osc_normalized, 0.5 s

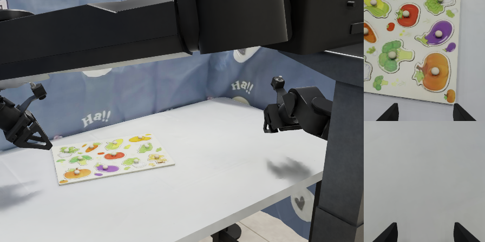R 260 -214 81, 66 -24 -71, -34 -94 0, 47. L 503 329 103, -11 -69 -71, -99 15 0, 47. Camera -411 609 510, 74 -56 -37, -60 -80 0

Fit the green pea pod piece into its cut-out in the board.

done
